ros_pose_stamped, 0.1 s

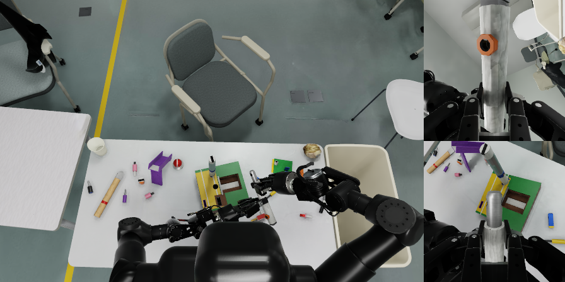R 333 -115 321, 19 57 -80, 62 -70 -36, 29. L 282 -144 288, 44 -89 9, 47 15 -87, 29. Camera 28 29 1372, 41 3 -91, 6 -100 0
right_pose: {position: {x: 0.3334, y: -0.1155, z: 0.3210}, orientation: {x: -0.903, y: -0.290, z: -0.185, w: 0.258}}
right_gripper: {position: 0.0287}
left_pose: {position: {x: 0.2824, y: -0.1436, z: 0.2877}, orientation: {x: 0.016, y: 0.676, z: -0.652, w: 0.343}}
left_gripper: {position: 0.0287}

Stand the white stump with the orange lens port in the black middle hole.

right_pose: {position: {x: 0.3335, y: -0.1150, z: 0.3209}, orientation: {x: -0.904, y: -0.289, z: -0.182, w: 0.258}}
right_gripper: {position: 0.0406}
left_pose: {position: {x: 0.2824, y: -0.1437, z: 0.2877}, orientation: {x: 0.015, y: 0.676, z: -0.652, w: 0.343}}
left_gripper: {position: 0.0000}
